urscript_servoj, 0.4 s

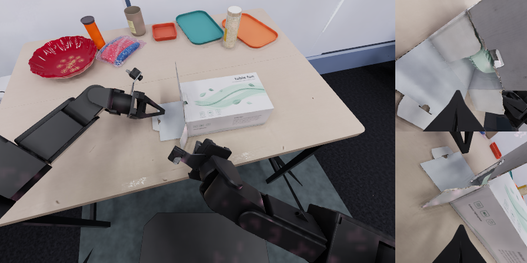R joints -7 18 64 -113 31 -7 60, 427 21 53, 84 28 -47, 55 -50 67, 0. L joints 27 -39 -40 81 97 -19 -58, 536 139 56, 9 -88 -47, -44 -46 77, 0. Torso joints 80. Base. Camera 216 24 491, 50 1 -87, 0 -100 -1
servoj([-0.1284, 0.3085, 1.1112, -1.9706, 0.5362, -0.1231, 1.0474]) # right
rq_move(255) # right
servoj([0.4641, -0.6735, -0.7058, 1.4113, 1.6954, -0.3256, -1.0200]) # left
rq_move(255) # left
set_torso([0.080])
set_base([0.000, 0.000, 0.0000])

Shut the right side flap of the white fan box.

servoj([-0.1319, 0.3085, 1.1112, -1.9698, 0.5362, -0.1231, 1.0421]) # right
servoj([0.4537, -0.6817, -0.7025, 1.4210, 1.6954, -0.3276, -1.0190]) # left
set_base([0.000, 0.000, 0.0003])
